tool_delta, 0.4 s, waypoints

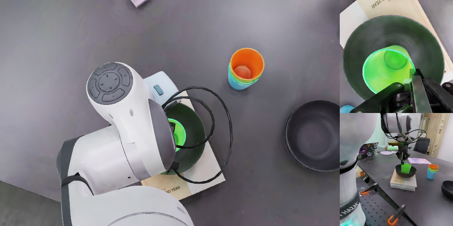R -42 927 163, 13 99 -2, -97 13 19, 3. Camera 1061, 0 98 22, 100 0 0

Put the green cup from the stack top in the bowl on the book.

R500500502500500500497
